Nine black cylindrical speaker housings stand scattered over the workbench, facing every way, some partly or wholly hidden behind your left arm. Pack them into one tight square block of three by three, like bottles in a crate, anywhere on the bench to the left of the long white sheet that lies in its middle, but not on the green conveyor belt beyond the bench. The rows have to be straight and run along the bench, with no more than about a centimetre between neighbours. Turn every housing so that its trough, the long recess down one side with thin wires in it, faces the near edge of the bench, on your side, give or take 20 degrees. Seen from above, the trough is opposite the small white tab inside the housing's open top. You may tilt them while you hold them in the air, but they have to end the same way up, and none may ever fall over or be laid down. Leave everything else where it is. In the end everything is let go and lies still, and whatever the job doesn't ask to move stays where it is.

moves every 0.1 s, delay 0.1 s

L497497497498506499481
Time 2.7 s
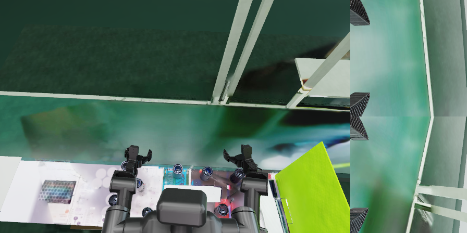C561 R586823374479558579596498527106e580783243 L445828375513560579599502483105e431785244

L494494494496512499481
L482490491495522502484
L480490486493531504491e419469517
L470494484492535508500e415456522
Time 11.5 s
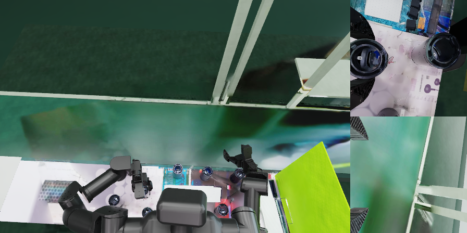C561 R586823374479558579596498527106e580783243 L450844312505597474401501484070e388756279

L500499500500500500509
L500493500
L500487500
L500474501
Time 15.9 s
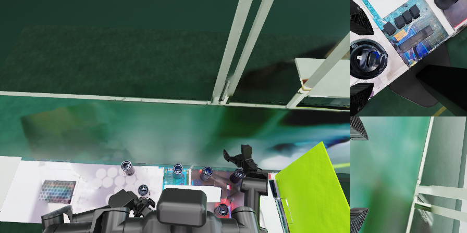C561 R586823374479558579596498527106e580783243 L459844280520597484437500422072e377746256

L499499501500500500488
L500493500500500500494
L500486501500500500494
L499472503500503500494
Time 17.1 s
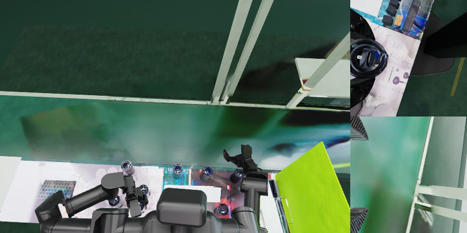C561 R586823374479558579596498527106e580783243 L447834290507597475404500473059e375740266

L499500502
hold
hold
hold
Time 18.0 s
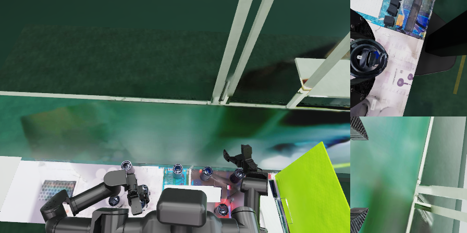C561 R586823374479558579596498527106e580783243 L449837293506597475403500476059e378746268

L503518502
L501514500
L500509500
L500504499
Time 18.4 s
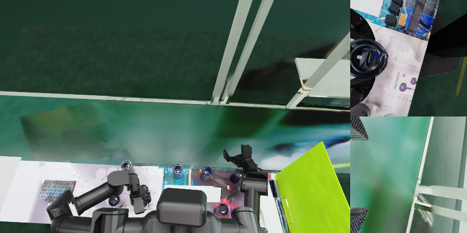C561 R586823374479558579596498527106e580783243 L450844294506597475403500476059e381750268

hold
hold
hold
L501500499500500500528
L501500499500500500528
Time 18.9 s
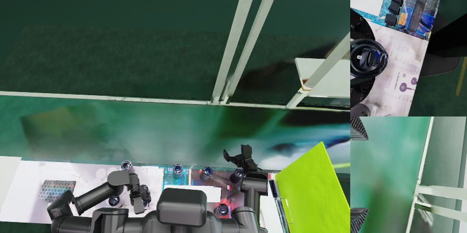C561 R586823374479558579596498527106e580783243 L450844294506597475403500476061e381751268

L500500499500500500522
L499500499500500500509
L499495500
L499490500
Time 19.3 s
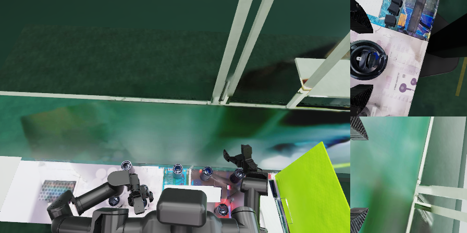C561 R586823374479558579596498527106e580783243 L450844294506597475403500476086e380750268

L499478501
L499469501
L489465504503495501500
L478465505505490501500
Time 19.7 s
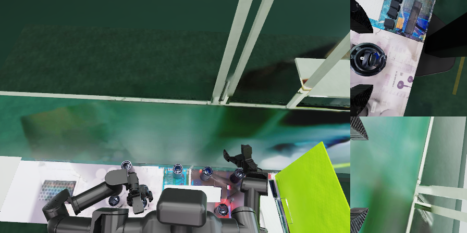C561 R586823374479558579596498527106e580783243 L449834294507597475403500475086e377743268

L457477505507483503500
L442489505509478505500
L435498502509477508500
L437502500508477508500
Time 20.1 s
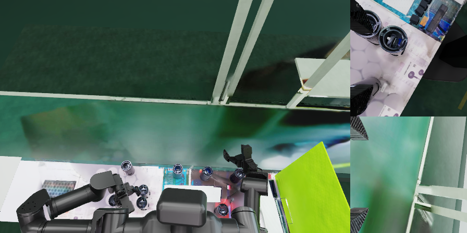C561 R586823374479558579596498527106e580783243 L432826298508599490414502449086e369717263

L449508497505481506500
L458513497503485506500
L473512498502490504500
L483508498501494503500
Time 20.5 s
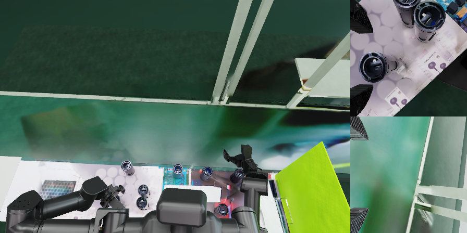C561 R586823374479558579596498527106e580783243 L413829299502600500429501429086e370701261

L492504498
L497502499
L498501500
L498501500
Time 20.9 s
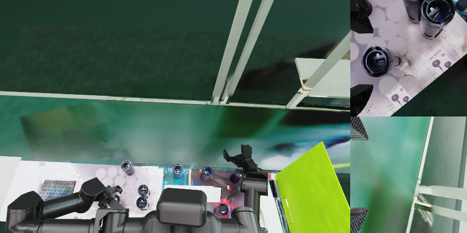C561 R586823374479558579596498527106e580783243 L410830299500600500432500427086e370701261

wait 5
L499508499500504500500
L498517499500508500500
L499526498499505499500
L499531499
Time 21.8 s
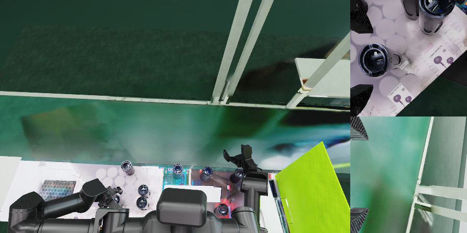C561 R586823374479558579596498527106e580783243 L409835298500600501427500431086e369705261

L500524500
L500516498
L499507499
L500502498
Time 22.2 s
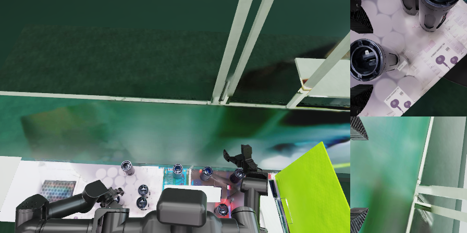C561 R586823374479558579596498527106e580783243 L409844299500600500427500432086e369714261

hold
hold
L500500500500500500466
L500500500500500500466
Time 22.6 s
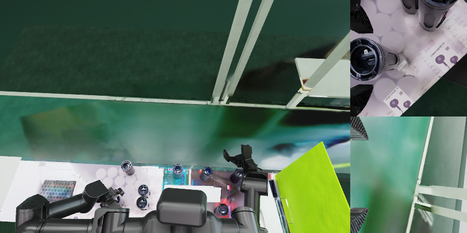C561 R586823374479558579596498527106e580783243 L409844298500600500427500432083e369714261

L500500500500500500472
L500499500500500500488
L500493500500500500491
L500487500500500500491
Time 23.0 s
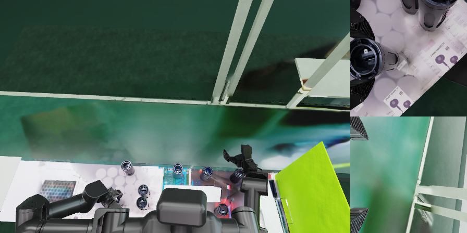C561 R586823374479558579596498527106e580783243 L409844298500600500427500432062e369713261

L506474501501495500491
L511464502501490500490
L526472500500477500490
L537483499500466500490
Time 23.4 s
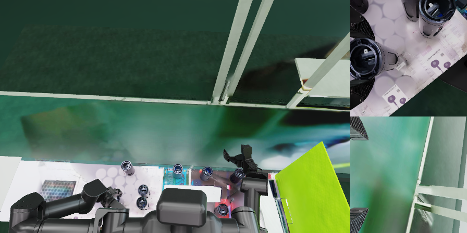C561 R586823374479558579596498527106e580783243 L412834298499600500438499422062e369707261

L541496496501469498490
L534505497501475499490
L523507497500483499490
L516505498500491498490
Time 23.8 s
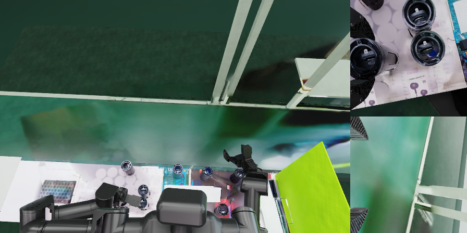C561 R586823374479558579596498527106e580783243 L424833297499600500475500403062e369721261

L506503499500496499490
L503501500
hold
hold
